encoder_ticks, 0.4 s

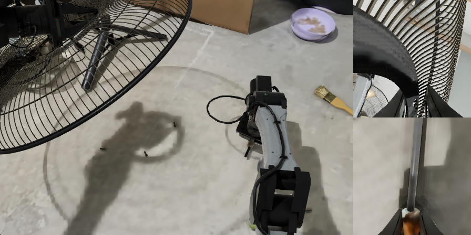R joints 12 152 142 -68 4 21, 545 -205 20, 22 -3 -98, -17 -99 -1, 16. L joints 2 100 115 -35 47 -101, 465 200 437, 66 -71 -23, 46 14 88, 20. Camera -26 -137 879, 55 17 -82, 29 -96 0
2187,3774,3661,1273,2097,2290,16,2069,3184,3361,1645,2582,898,20

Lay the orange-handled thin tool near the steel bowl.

2182,3767,3657,1288,2114,2300,0,2069,3184,3361,1645,2582,898,0
